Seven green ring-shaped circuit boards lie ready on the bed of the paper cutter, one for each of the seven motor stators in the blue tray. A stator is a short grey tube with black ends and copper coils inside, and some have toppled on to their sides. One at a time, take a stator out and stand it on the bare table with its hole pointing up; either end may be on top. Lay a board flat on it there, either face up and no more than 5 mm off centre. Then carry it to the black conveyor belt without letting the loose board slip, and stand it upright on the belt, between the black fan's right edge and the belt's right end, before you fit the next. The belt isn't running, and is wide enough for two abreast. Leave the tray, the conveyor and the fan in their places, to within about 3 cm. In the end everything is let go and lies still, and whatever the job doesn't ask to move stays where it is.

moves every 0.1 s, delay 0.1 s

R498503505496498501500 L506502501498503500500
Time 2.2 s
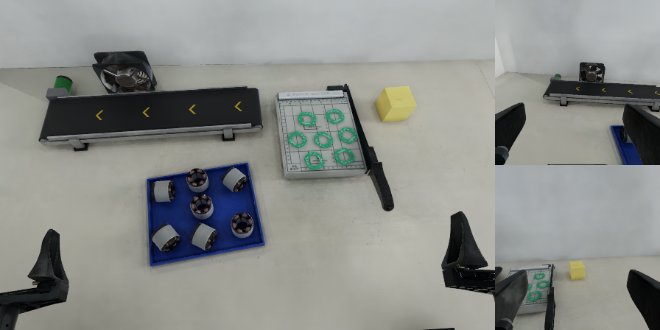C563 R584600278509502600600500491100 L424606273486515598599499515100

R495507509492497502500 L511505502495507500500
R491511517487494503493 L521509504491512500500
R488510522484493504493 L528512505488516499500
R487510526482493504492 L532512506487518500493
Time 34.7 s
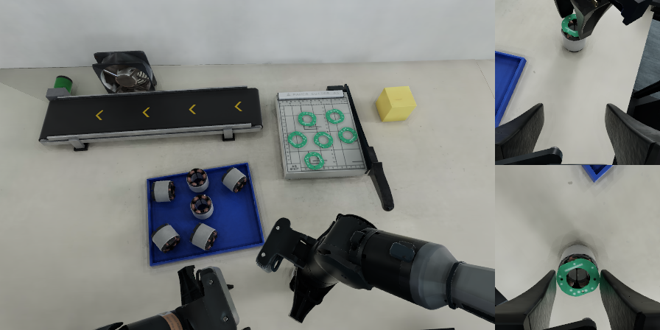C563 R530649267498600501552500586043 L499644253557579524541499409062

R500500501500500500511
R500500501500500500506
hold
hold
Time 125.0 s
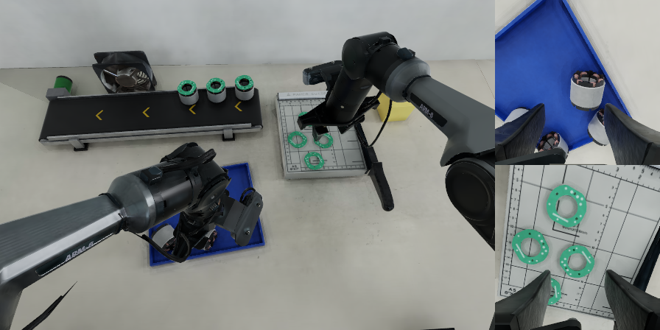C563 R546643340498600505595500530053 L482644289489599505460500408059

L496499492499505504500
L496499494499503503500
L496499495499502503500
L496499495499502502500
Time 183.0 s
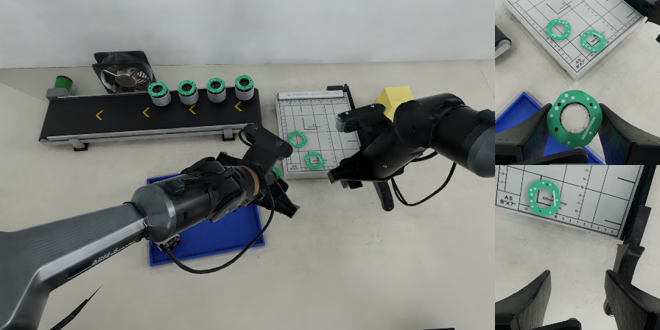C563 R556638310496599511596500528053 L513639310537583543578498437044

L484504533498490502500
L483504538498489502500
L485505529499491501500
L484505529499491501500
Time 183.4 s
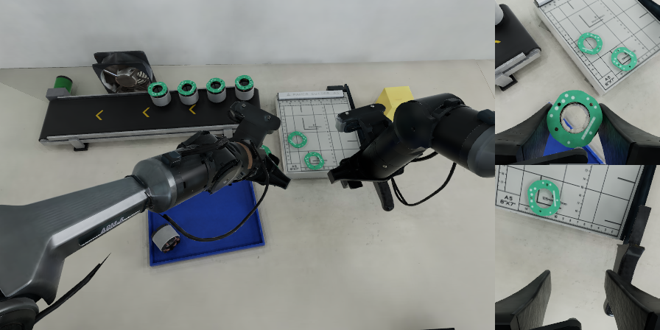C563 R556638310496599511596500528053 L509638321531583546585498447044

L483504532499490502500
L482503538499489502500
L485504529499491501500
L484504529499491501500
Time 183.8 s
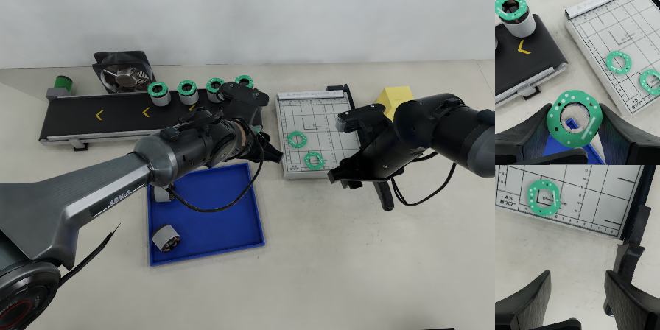C563 R556638310496599511596500528053 L503637334525583550590498457044

L484504532499491502500
L483503537499489502500
L485504528499492502500
L484506528499491501500
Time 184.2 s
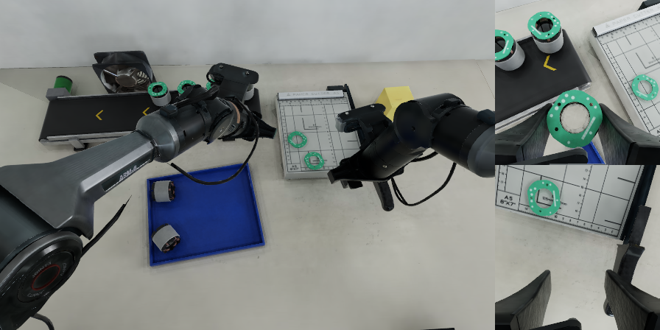C563 R556638310496599511596500528053 L499636344520583553594499467044

L484508532499491501500
L486509530499492501500
L488514528499493502500
L491520526499494502500
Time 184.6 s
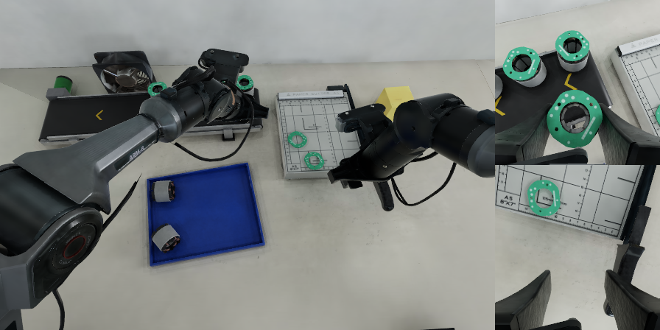C563 R556638310496599511596500528053 L496637353515583554597499474044

L495521518499496501500
L496521510
L497517504
L499514503
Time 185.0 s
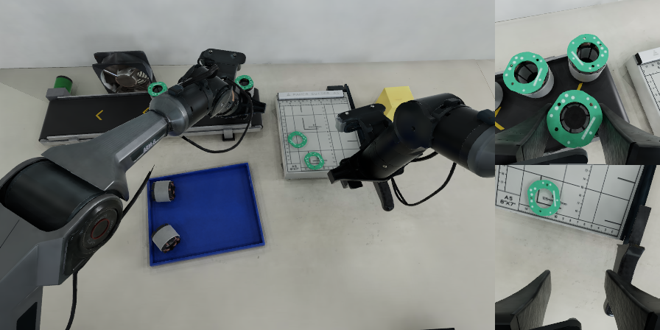C563 R556638310496599511596500528053 L494643358512583554598500478044

L500510503
L500508503
L499507502
L499506501
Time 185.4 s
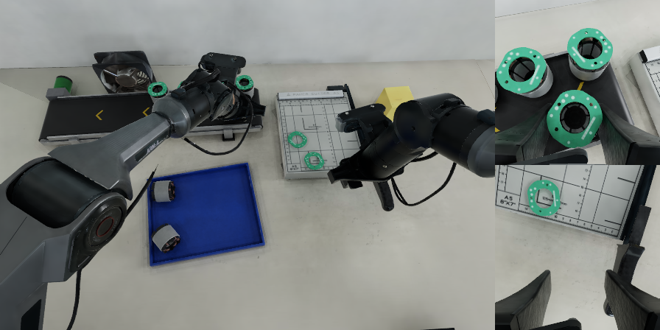C563 R556638310496599511596500528053 L494645359512583554598500478044

L499505501
L498506500
L498506500
L498505500
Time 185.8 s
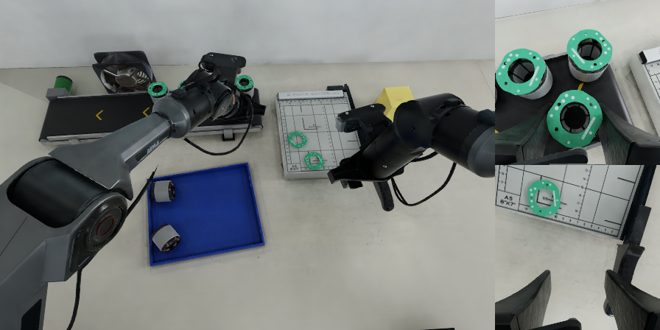C563 R556638310496599511596500528053 L494645359512583554598500478044

L498505500499500501514
L499503500499500501512
L499502499500500501506
L499502499
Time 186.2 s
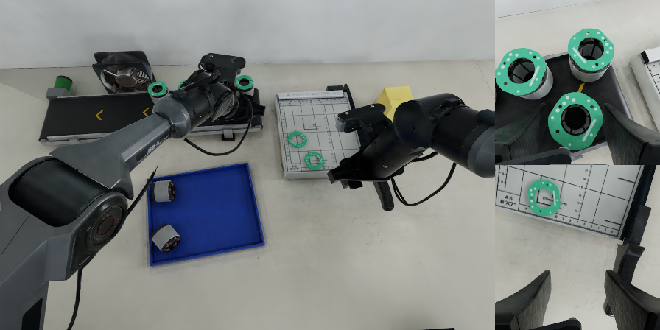C563 R556638310496599511596500528053 L494646359512583555598500478055

L499502499
L500503498
L498500491
L496497485
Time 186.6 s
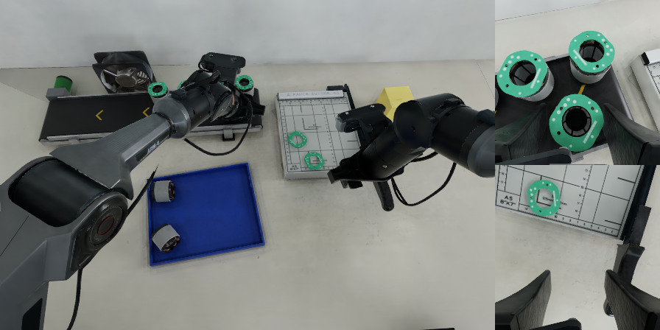C563 R556638310496599511596500528053 L493646359512583555598500478055

L494488475
L493478470
L497480478
L497479476500504501500
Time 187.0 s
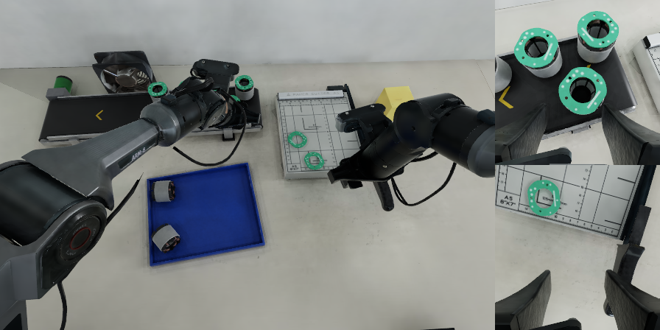C563 R556638310496599511596500528053 L490642351511583554598501480055

L495479471500507504500
L496482473500507505500
L496489475499511508500
L494497475498515512500
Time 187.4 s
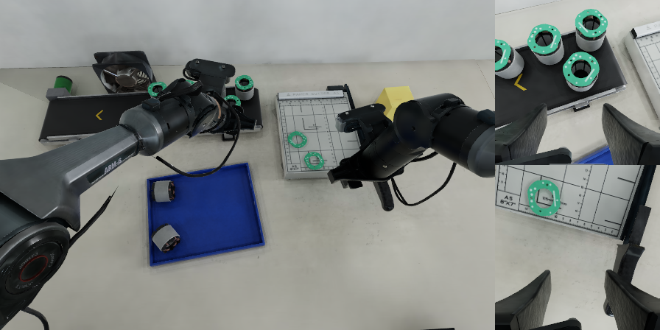C563 R556638310496599511596500528053 L489636344511584554597503475055

L490503474497519516500
L490505473496520516500
L490504473496521515500
L491504473496521515500
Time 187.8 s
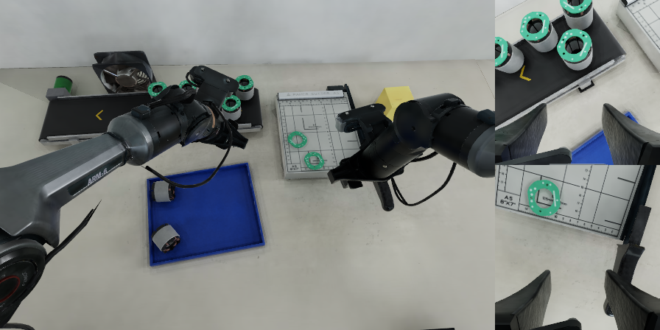C563 R556638310496599511596500528053 L485637337508587549588517456055

L491503473496521515500
L491504473495521514500
L491504472495521514500
L490504472495521514500
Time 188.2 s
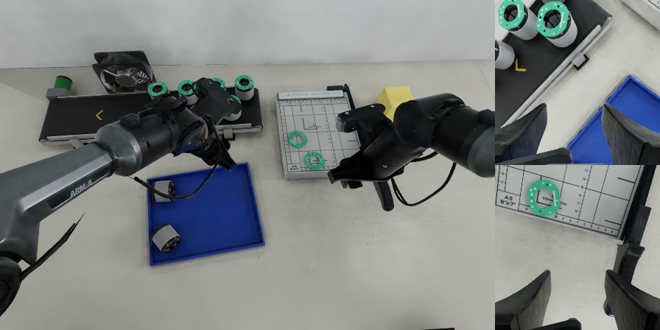C563 R556638310496599511596500528053 L482638330505590544572527436055

L490504472495521513500
L490504473495521513500
L490504473494522513500
L490505472494522512500
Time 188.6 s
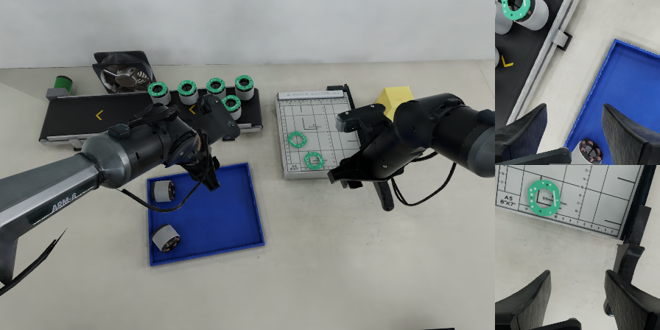C563 R556638310496599511596500528053 L478639322502592538548533419055

L490505472494522512505
L490505472494522512505
R497501504500496499500 L490504472493522511500
R494502507500492499500 L490504472493522511500
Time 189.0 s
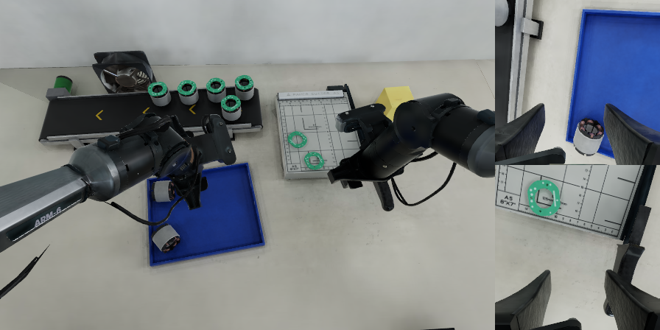C563 R556638310496599511596500529053 L474640314499595533523532408059

R489504512498486498500 L490504471493523511500
R485508514496481497500 L490505471493523510500
R482509515495478497500 L490505471492523510500
R481510513494477497500 L490505472492523510500
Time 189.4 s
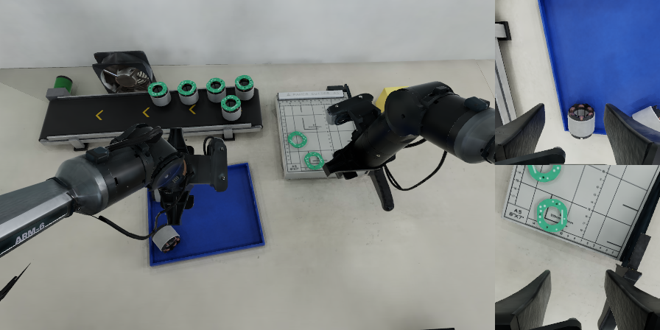C563 R552638317496599512590498544053 L471640307496596527496527404060

R481510513493476497500 L489505471492523509500
R480510513493476497500 L489505471492523509500
R480510513493477497500 L489505471491523509500
R481510513494477497500 L489505471491523509500
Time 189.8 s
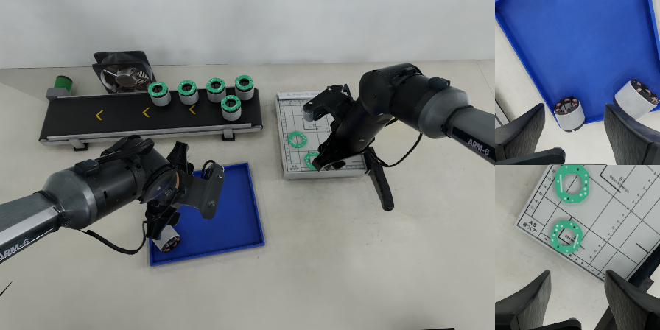C563 R547640323496600508578498563053 L468641301494597522473520406060

R484509509494481498500 L489505471491524508500
R487508505495485498500 L489505472491522507500
R492506500495490499500 L492503478493516505500
R495505496496494499500 L493503480494514504500
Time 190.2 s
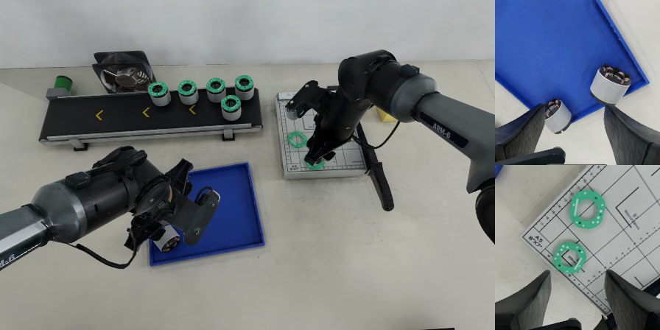C563 R542642328497600504564499577053 L465642294492598517450510414060

R497505495496497499500 L494503482494512504500
R498505494497498499500 L495503482494512504500
R498505494497499499500 L495503483494511504500
R498504494497499499500 L496502485495508503500
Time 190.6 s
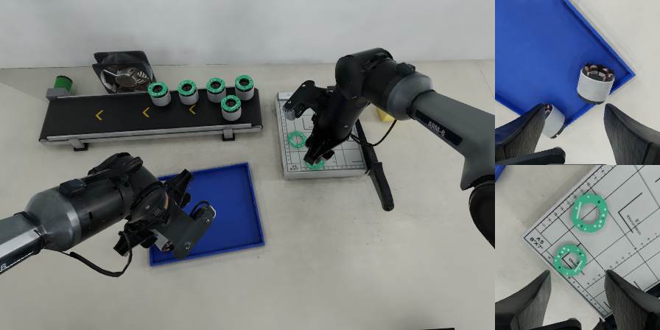C563 R541642328497600503562499579053 L464643290491599514438505422060

R499504495497499499500 L495502485495507503500
R499503496 L495502485495508503500
L495502484495509503500
L496502487495506502500
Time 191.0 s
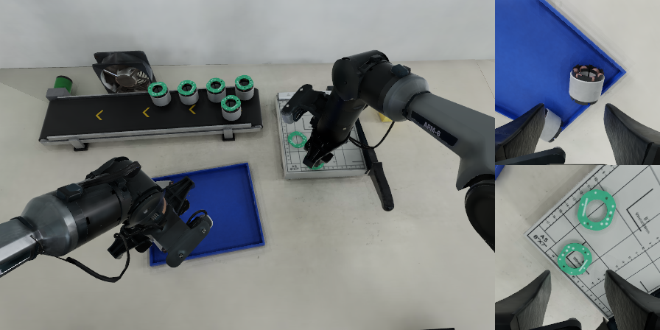C563 R541643327498600501561501579053 L463643288490599512432502427060

L497502489496504502500
L498501491497502501500
L498501492497501501500
L498501492497501501500
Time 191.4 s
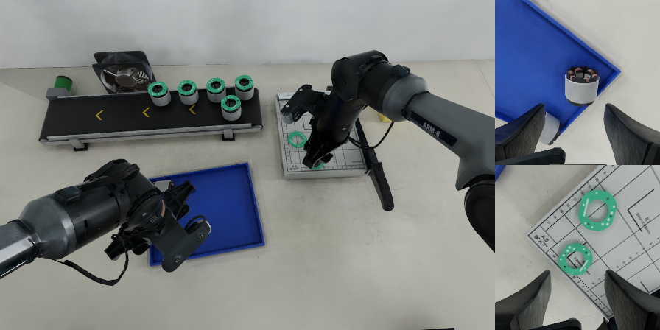C563 R541643327498600501561501579053 L462643287490599512430501429060

L498501492497501501500
L498501493
L499501496
L500500498
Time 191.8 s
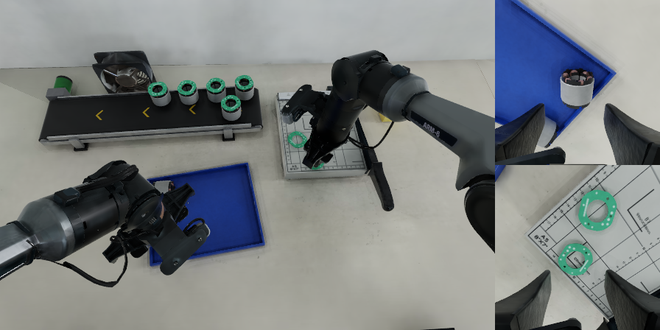C563 R541643327498600501561501579053 L462643286489599509430499429060

hold
hold
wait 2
R499506500 L500504501502500504500
R498512501 L499508501505499508500
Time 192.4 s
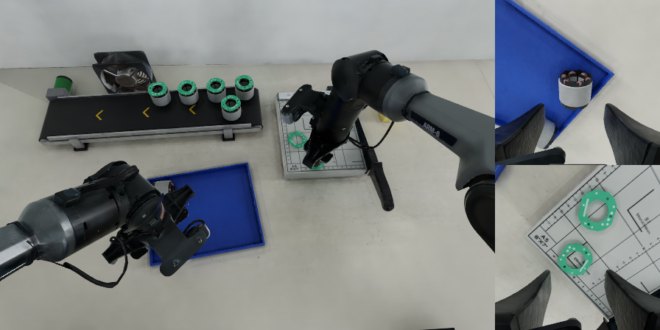C563 R541643327498600500561501579053 L462643285489599509429498430060

R497519501 L497515502510499513500
R496524500 L495522503514499516500
R497522500 L496526505516500513500
R499518500 L498526507517501510500
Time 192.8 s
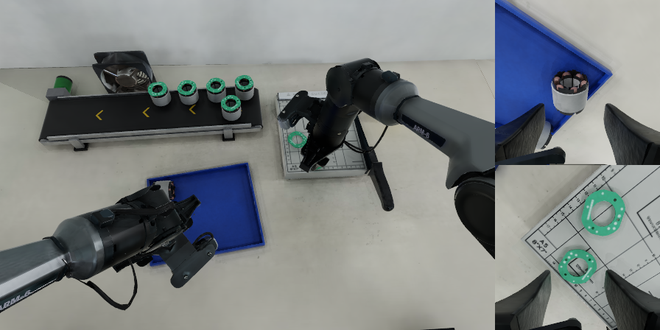C563 R540649326498600499560501580053 L461649284472594520429494430060

R500513500 L500523507512501505500
R500511500 L500521505507501502500
R500508500 L501514504503501500500
R501506500 L501509502
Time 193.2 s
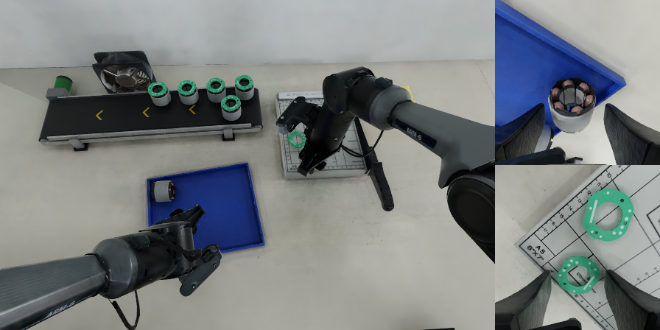C563 R540651327498600500560501580053 L460655286468590530429498430060

R501504499 L502505502
R500504499 L501504501
R500504499 L501504501
R501504499 L501504501
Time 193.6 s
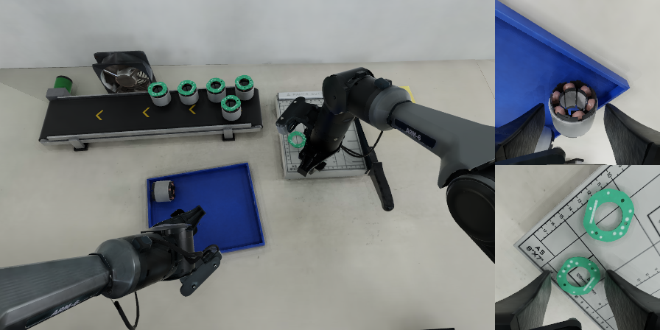C563 R540651327498600500560501580053 L461655286468590531428499430060

R500504499 L501503500
R500504500
R500504500500500500483 L500501500500500500477
R500504499500500500483 L500501500500500500477
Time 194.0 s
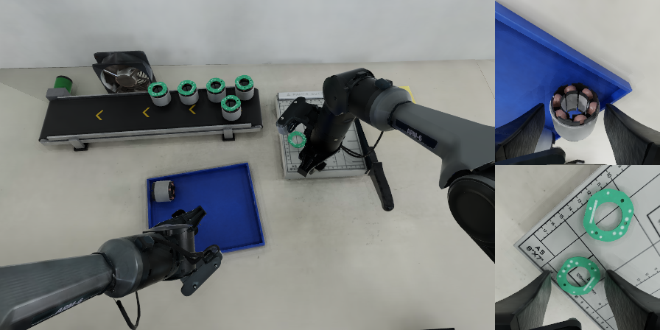C563 R539651326498600500560501580045 L461656286469590531428499430048

R501503500500499500491 L500500500500500500489
R502503500500499500493 L499500500500500500494
R502503500500499500493 L499500500500500500494
R501503500500500500493 L500500500500500500494
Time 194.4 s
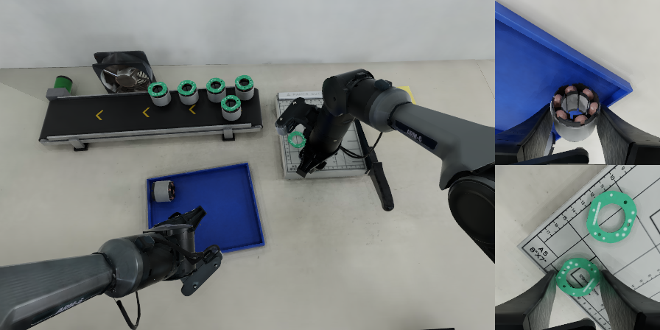C563 R539651326497600501560501580043 L461656286469590531428499430043

R501499500 L499494500500500500504
R501494500 L499488500
R501484500 L500481499494499499500
R501474500 L499474499490498497500
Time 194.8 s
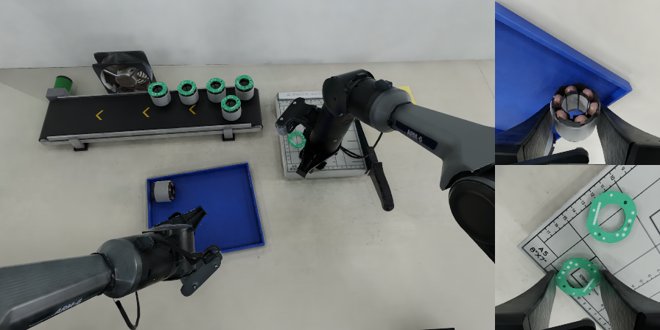C563 R539651326497600501560501580043 L461655285469590529428498431043

R501471500 L501471501486498493500
R501469502 L501471501485498490500
R501474502 L502475501487499489500
R501480502 L503479500490500489500
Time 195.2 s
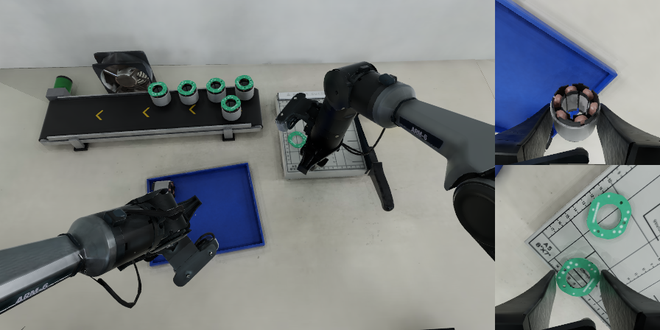C563 R539647326497600500560502580043 L461648285477596513430492429043

R501484502 L503482501493501490500
R501485503 L503483502495501490500
R501485503 L503486503497500492500
R501485502 L504485503498500492500
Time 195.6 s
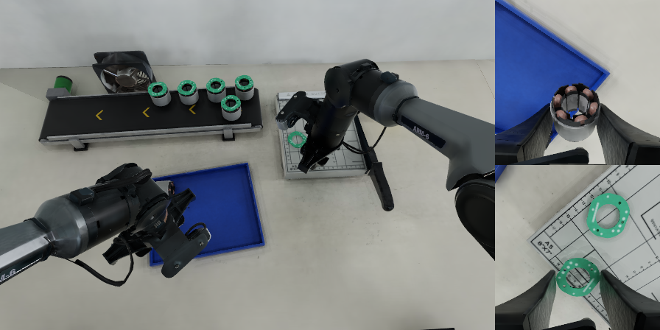C563 R539646326497600500560502580043 L461645285485599506429493430043

R501488502 L504484503498501491500
R502492501 L504485503499501492500
R502497501 L504488504500501495500
L504490504501500497500
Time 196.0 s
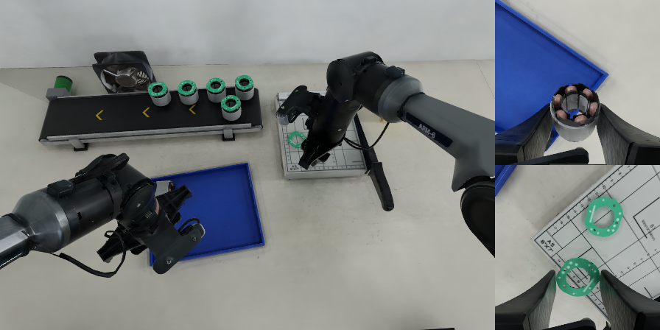C563 R539643326497600501560501580043 L461643284491600503428496431043

L503490504
L503491504
L503491504
L502493503
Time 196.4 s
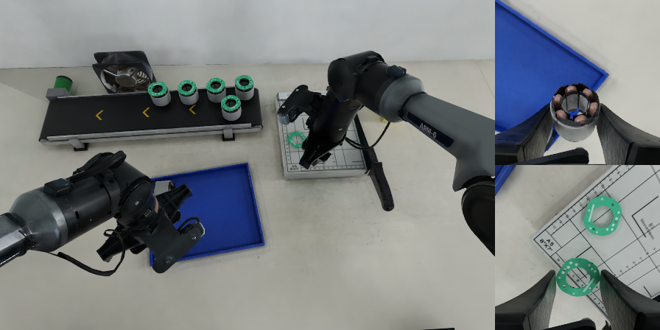C563 R539643326497600501560501580043 L461642285492600504428497431043

L501495502
L500498501
hold
hold
